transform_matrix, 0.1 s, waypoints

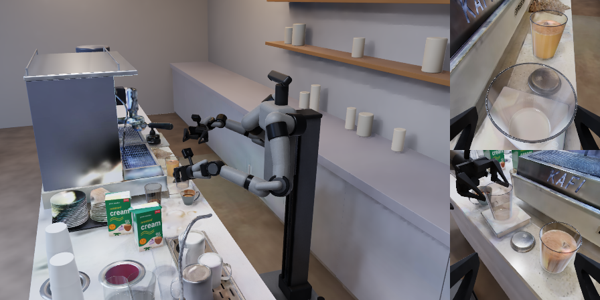R 371 -351 169, 62 73 -28, 76 -65 0, 89. L 476 -93 104, 25 -89 -39, -96 -27 -1, 89. Base. Camera 835 1671 873, -29 -89 -34, -95 31 0
right matrix: 0.181 0.764 0.619 0.371 0.209 -0.645 0.735 -0.351 0.961 -0.004 -0.276 0.169; gripper: 0.089
left matrix: 0.096 -0.964 0.249 0.476 -0.377 -0.267 -0.887 -0.093 0.921 -0.009 -0.389 0.104; gripper: 0.089
base: 0.000 0.000 0.000

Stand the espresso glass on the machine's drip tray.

right matrix: 0.189 0.762 0.619 0.372 0.202 -0.647 0.735 -0.351 0.961 -0.014 -0.277 0.169; gripper: 0.090
left matrix: 0.113 -0.965 0.236 0.479 -0.382 -0.262 -0.886 -0.063 0.917 0.010 -0.398 0.106; gripper: 0.090
